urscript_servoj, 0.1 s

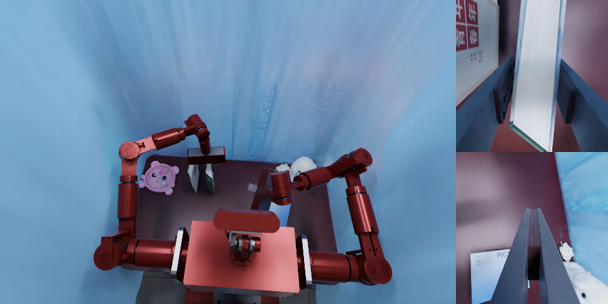R joints 7 95 19 -111 68 104 29, 319 -52 269, 52 23 -82, 85 -23 47, 0. L joints -24 85 24 -68 62 -78 117, 442 159 183, 6 -2 -100, 13 -99 2, 28. Camera -140 38 1222, 55 3 -83, 7 -100 1
servoj([0.1284, 1.6629, 0.3239, -1.9291, 1.1841, 1.8159, 0.5145]) # right
rq_move(255) # right
servoj([-0.4200, 1.4749, 0.4266, -1.1897, 1.0785, -1.3535, 2.0452]) # left
rq_move(178) # left

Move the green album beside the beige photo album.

servoj([-0.4023, 1.4075, 0.4264, -1.2005, 1.1030, -1.3548, 2.1894]) # left
rq_move(218) # left
